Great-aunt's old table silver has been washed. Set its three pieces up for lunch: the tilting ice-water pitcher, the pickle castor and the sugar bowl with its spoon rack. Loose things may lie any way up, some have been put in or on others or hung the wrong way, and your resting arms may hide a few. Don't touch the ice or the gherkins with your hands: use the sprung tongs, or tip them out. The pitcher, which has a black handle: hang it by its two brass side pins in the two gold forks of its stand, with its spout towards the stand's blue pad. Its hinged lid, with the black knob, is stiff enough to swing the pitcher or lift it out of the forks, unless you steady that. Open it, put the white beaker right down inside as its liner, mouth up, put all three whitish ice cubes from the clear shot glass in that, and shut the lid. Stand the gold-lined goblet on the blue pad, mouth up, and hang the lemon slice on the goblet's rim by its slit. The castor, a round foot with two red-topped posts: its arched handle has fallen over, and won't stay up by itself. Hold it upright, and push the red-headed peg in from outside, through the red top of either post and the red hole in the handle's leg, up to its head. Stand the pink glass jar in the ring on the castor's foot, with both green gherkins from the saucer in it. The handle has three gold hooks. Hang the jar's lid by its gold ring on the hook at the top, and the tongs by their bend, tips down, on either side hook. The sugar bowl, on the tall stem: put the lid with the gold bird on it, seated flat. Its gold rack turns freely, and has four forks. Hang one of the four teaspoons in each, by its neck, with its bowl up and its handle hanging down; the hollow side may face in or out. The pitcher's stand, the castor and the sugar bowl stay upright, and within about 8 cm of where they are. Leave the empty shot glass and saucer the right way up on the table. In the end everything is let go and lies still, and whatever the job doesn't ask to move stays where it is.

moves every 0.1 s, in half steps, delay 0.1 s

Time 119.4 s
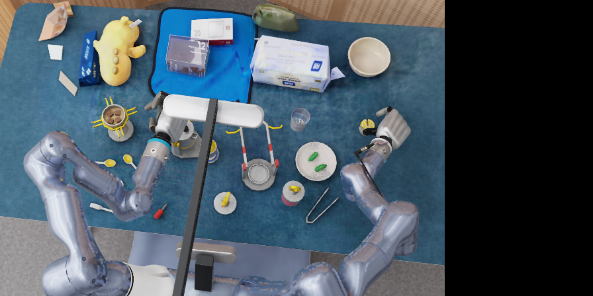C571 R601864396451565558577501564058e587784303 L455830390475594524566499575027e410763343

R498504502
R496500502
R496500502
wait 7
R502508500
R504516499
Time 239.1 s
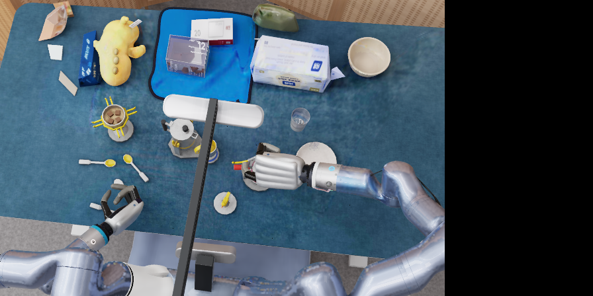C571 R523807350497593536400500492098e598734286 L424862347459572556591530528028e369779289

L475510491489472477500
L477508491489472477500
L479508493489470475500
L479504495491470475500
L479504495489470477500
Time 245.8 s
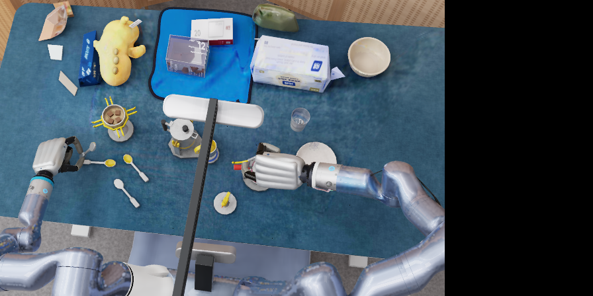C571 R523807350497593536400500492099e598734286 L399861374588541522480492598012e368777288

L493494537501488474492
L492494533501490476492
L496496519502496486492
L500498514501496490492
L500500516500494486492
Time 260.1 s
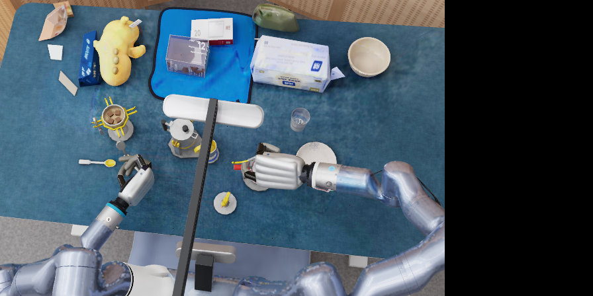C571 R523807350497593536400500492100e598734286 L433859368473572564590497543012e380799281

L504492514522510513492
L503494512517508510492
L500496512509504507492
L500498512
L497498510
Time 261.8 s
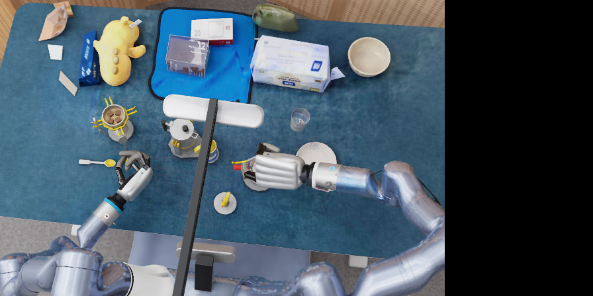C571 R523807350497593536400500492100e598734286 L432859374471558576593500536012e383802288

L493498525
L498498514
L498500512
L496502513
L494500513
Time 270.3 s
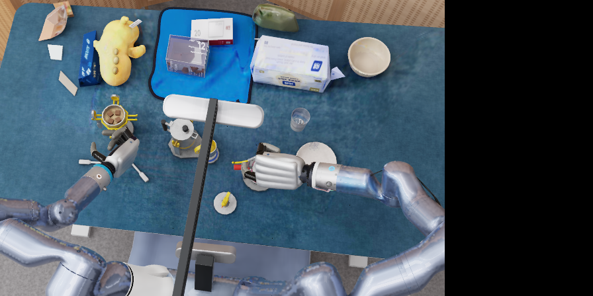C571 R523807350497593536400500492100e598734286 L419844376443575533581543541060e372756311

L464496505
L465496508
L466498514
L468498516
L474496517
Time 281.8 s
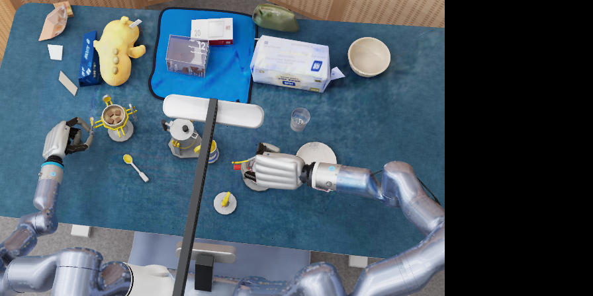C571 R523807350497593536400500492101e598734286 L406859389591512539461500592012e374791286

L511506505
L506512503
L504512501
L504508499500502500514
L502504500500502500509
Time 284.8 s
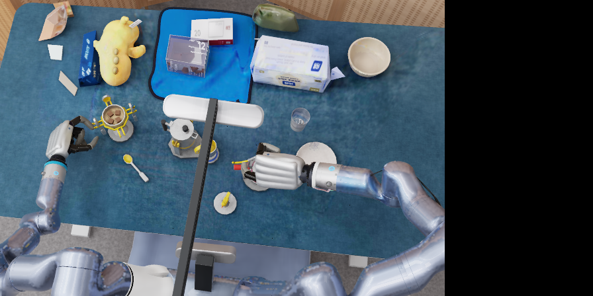C571 R523807350497593536400500492101e598734286 L407860389592511538461500592025e375792288

hold
hold
hold
hold
hold
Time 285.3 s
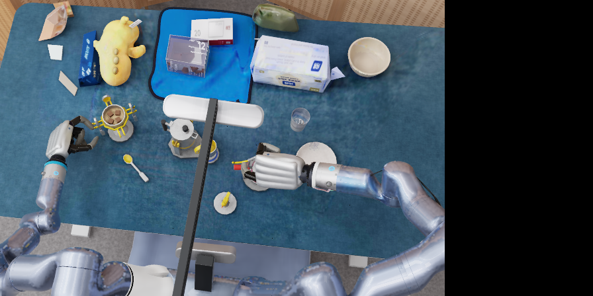C571 R523807350497593536400500492101e598734286 L407860389592511538461500592025e375791287

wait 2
L487478494
L472454487
L473434475501508510500
L490428465502518518500
L512440464505526522500
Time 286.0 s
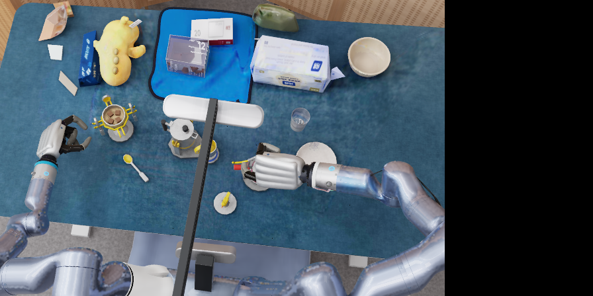C571 R523807350497593536400500492101e598734286 L404850385593514534466498594025e370783284

L524454465505528526500
L541468460505528528500
L546472462505528526500
L554478463505526524500
L556484463507524525500
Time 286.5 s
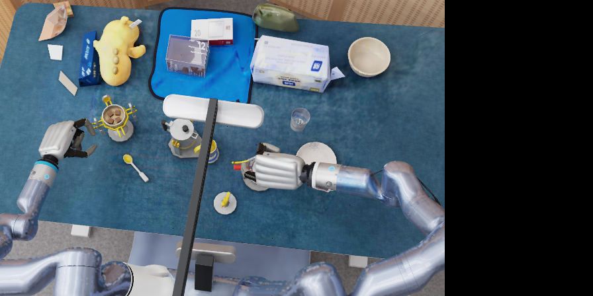C571 R523807350497593536400500492101e598734286 L413840376593535512492488599025e366770280

L539490475506514513500
L538492479506514513500
L551496471509518521500
L543496476506514513500
L538504481503516512500e498496514
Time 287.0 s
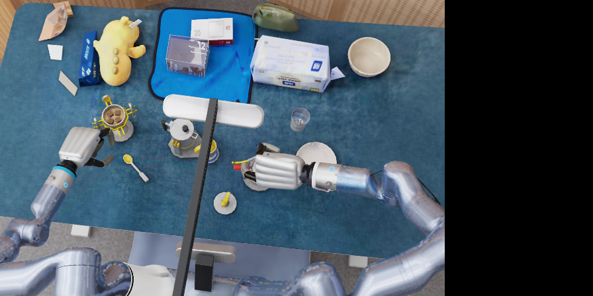C571 R523807350497593536400500492101e598734286 L425838369586551500511482598025e366769278

L542514479505524522500e497494525
L546520478505528524500
L536526479503528522500
L530532484503532522500
L523538487503532524500
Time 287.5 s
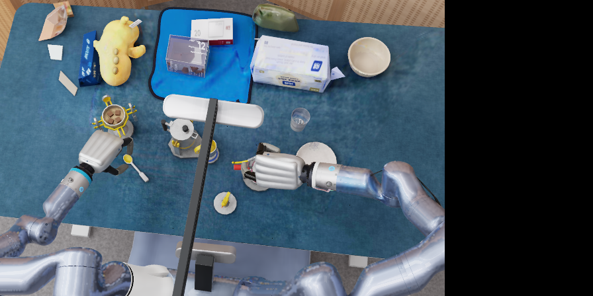C571 R523807350497593536400500492101e598734286 L435842363574565484535483592026e366768284

L515542492501532524500
L515544492501532522500
L511542495503530522500
L511542493501528520500
L508538497500522516500
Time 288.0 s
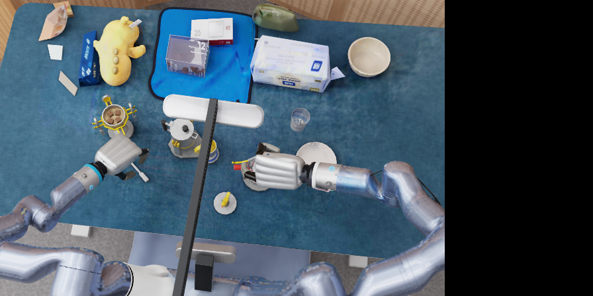C571 R523807350497593536400500492101e598734286 L439852361554578467561491579026e367767296

L506534497502520514500
L506530497502516512500
L506524497501512510500
L504516499501508506500
L502514500501506504500
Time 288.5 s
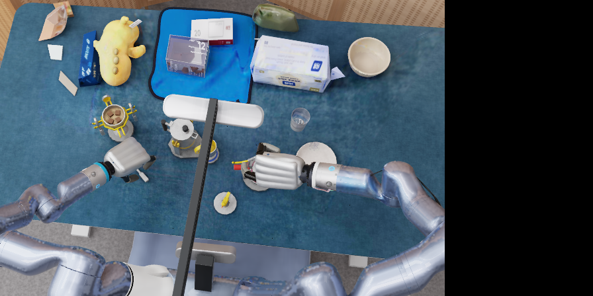C571 R523807350497593536400500492101e598734286 L441860360541583461572497570026e369767304

L502514500
L504516499500504502500
L504516499501506504500e508502517
L504514499
L502510500
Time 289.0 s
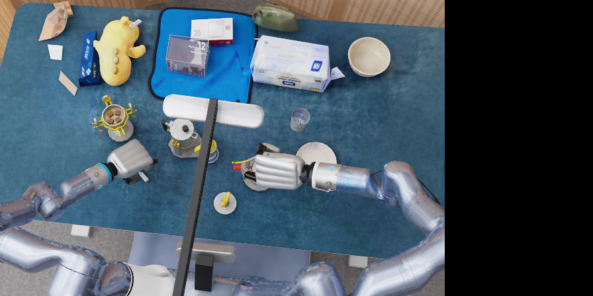C571 R523807350497593536400500492101e598734286 L441863360537584460575499567026e371768307

L500506502
hold
hold
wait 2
L500510500500502500500
L500520500
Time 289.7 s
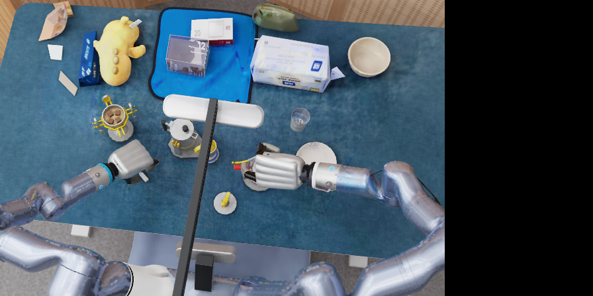C571 R523807350497593536400500492101e598734286 L441865360536584460575499566026e371769308

L500522500
L502518500
L500516500
L500516500
L500512500
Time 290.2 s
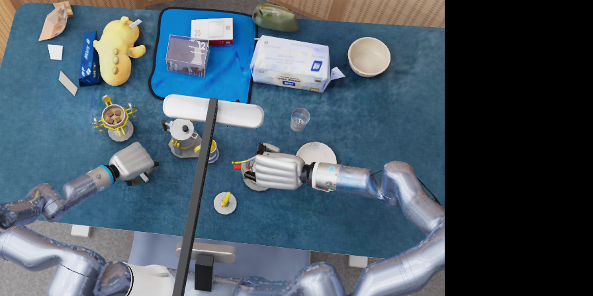C571 R523807350497593536400500492101e598734286 L441869360536584459575499566026e373773309

L502510500
L502512500
L500512500
L500510500500500502485
L500508500500500502485
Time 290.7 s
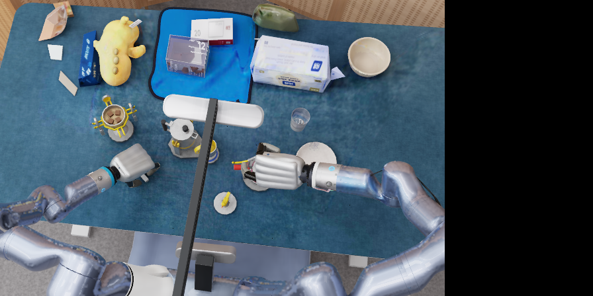C571 R523807350497593536400500492101e598734286 L441872360536584459575500566025e374775310

L502504500498500500478
L500502502500500500486
L498500502500500500492
L498500500500500500492
L498500500500500500492
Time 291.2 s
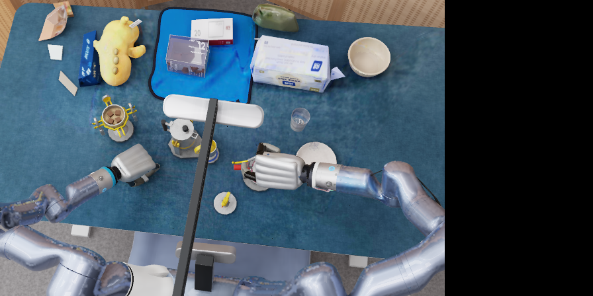C571 R523807350497593536400500492101e598734286 L442873360536584459575500566012e374775310

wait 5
L500480500
L498460500504500499492
L488442502520502501492
L475438497531504504492
L473440497535504504492
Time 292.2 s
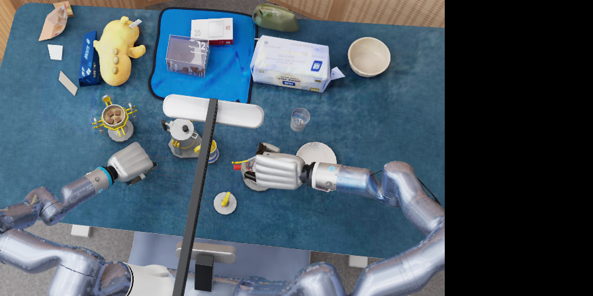C571 R523807350497593536400500492101e598734286 L440865360533588466577495564012e371772305

L476444501537504503492
L481454508535502508492
L486460518536498512492
L502470530532494516492
L508482535527490521492
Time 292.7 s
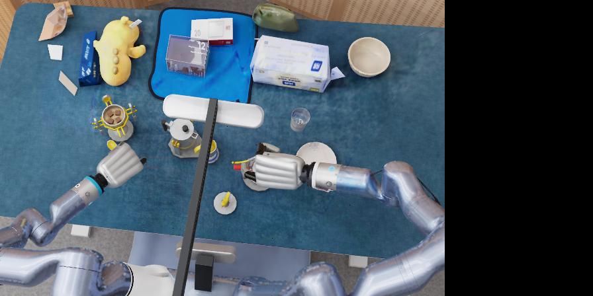C571 R523807350497593536400500492101e598734286 L434853362523597496580483558012e367773289

L510492531525492521492
L507502523523496521492
L506508515525500523492
L505508511527502523492
L499514508527504523492e521532489
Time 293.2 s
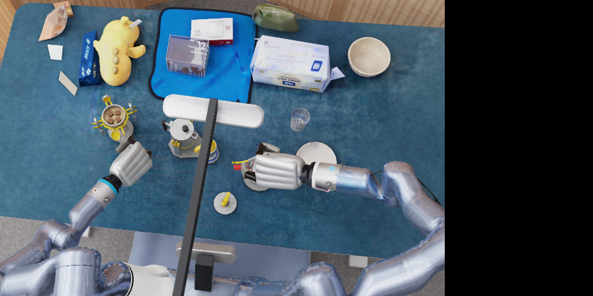C571 R523807350497593536400500492101e598734286 L436853369501598521582487556012e373789276

L501516504527506523492e516526500
L502516504527508523492
L504514501529510523492
L502514502529510525492
L502514502529510525492
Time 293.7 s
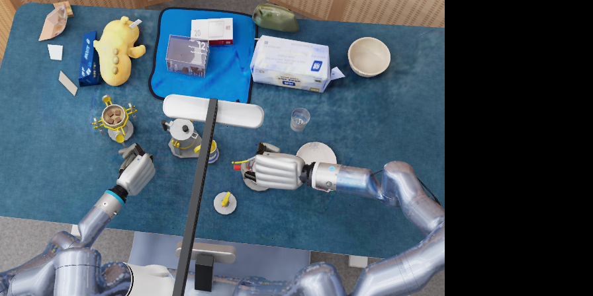C571 R523807350497593536400500492101e598734286 L435858370482587545587494548012e378796275

L504506503518506512492
L504504503513504510492
L501504506518504514492
L501510504518506514492
L501504508511504507492
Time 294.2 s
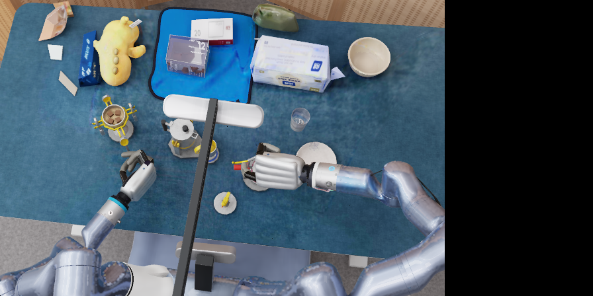C571 R523807350497593536400500492102e598734286 L434861370472575560590499543012e381801277

L500498512506502501492
L499498510
L499498506
L501496504
L501496504
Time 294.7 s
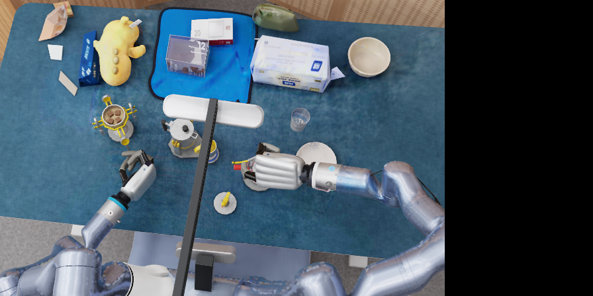C571 R523807350497593536400500492102e598734286 L434862372472572563591500541012e382802279

L501496504
L500496502
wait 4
L494500513496500499492
L487500526491500495492
L484498530496500497492
L487500526498500498492
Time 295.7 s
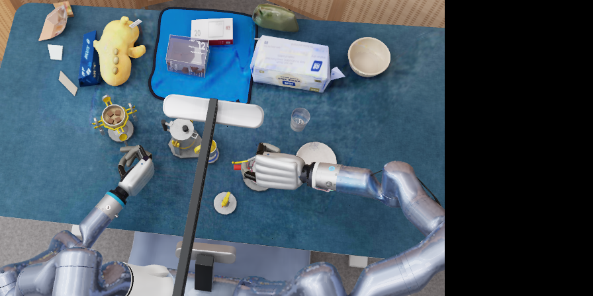C571 R523807350497593536400500492102e598734286 L433861375474575561591498541012e381801281

L492502515
L492500513
L492502513
L492500513
L495506509
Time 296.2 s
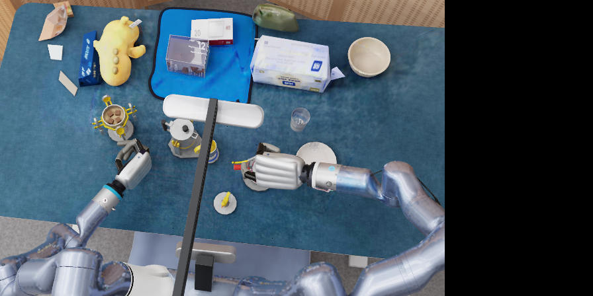C571 R523807350497593536400500492102e598734286 L431861379474576560591498541012e381800285

L497512506
L499512504
L502504502500502500514
L502502498500502500509
L502502498500500500505
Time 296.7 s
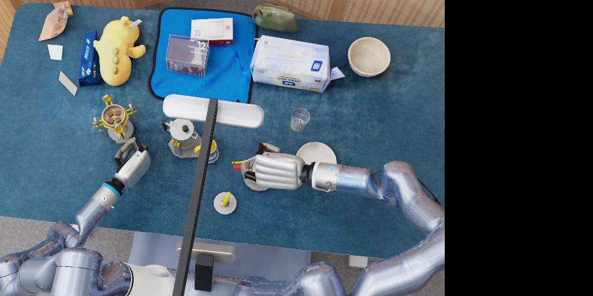C571 R523807350497593536400500492102e598734286 L430863380474575560591498542012e382801287

hold
hold
hold
L499500496500500500518
L501498494500500500518
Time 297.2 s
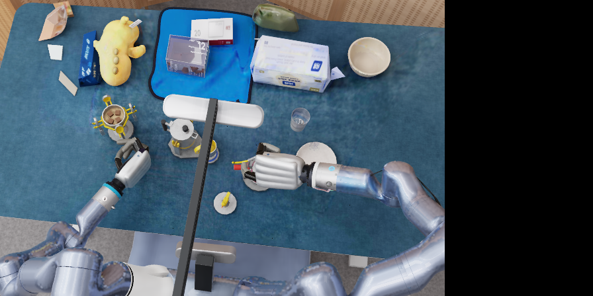C571 R523807350497593536400500492102e598734286 L430863380474575560591498542015e382801286

L503498494500500500511
hold
hold
hold
hold
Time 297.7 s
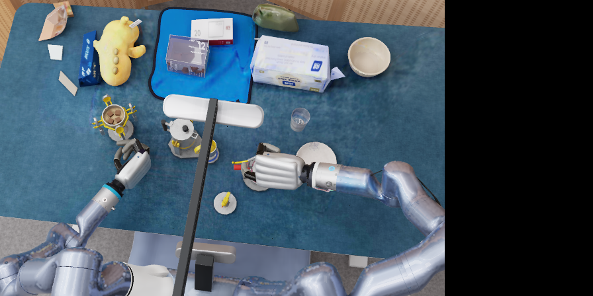C571 R523807350497593536400500492102e598734286 L431863380474575560591498542025e382801285

hold
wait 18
L506484485
L514466470
L529468460494504497500
L541480459487508496500
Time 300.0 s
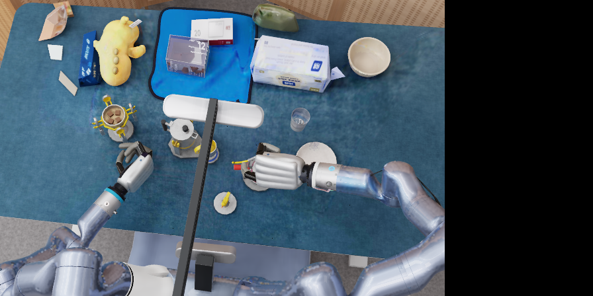C571 R523807350497593536400500492102e598734286 L434858375475576560591498541025e380799282

L540486463487508496500
L546502468483510494500
L555514471479512493500
L557516473479514493500
L559514472481514492500
